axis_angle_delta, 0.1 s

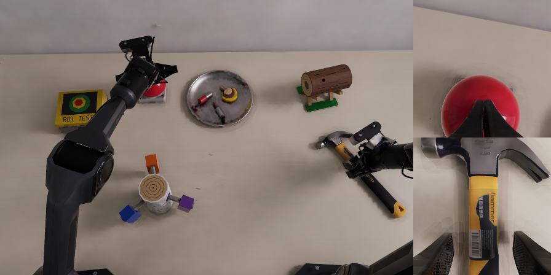R 327 -411 25, 31 21 -92, 53 -85 -2, 51. L 575 162 96, 58 9 -81, 17 -98 1, 0. Camera 1 1 876, 43 0 -90, -2 -100 0

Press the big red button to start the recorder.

right position: 0.3 0.1 -0.8; rotation: -0.85 -0.50 0.16 0.5; gripper: 5.2
left position: -0.1 -0.1 -1.7; rotation: -0.03 0.95 0.31 0.9
